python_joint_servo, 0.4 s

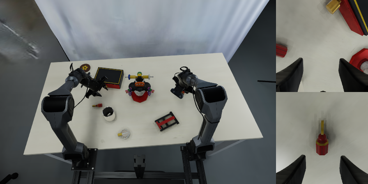R joints 8 110 -63 -23 38 -109, 380 -312 66, 23 -25 -94, 75 67 1, 46. L joints 1 107 -70 -30 55 -20, 368 206 104, 11 -36 -93, 57 -74 35, 47. Camera -161 4 934, 53 -2 -85, -5 -100 -1
right.servo_j([0.135, 1.917, -1.097, -0.404, 0.668, -1.902])
right.gripper.move(0.046)
left.servo_j([0.012, 1.874, -1.214, -0.515, 0.965, -0.355])
left.gripper.move(0.047)

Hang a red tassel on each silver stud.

left.servo_j([0.064, 1.865, -1.130, -0.527, 0.940, -0.631])
left.gripper.move(0.048)
